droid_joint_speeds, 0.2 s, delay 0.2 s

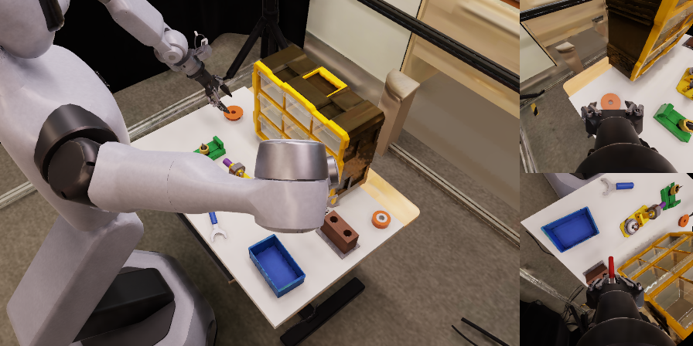R joints -117 -37 48 108 -14 1 -22, 477 -293 156, 38 17 -91, 43 83 34, 18. L joints 146 45 -59 -78 -96 -1 10, 573 278 55, 44 -37 -82, -64 -77 0, 87. Camera -55 -728 1128, 38 50 -78, 79 -61 0

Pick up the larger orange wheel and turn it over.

[0.10, 0.02, -0.23, 0.15, -0.72, -0.35, 0.17, 1.00, 0.00, 0.00, 0.00, -0.01, 0.00, 0.01, -0.02, 0.02]
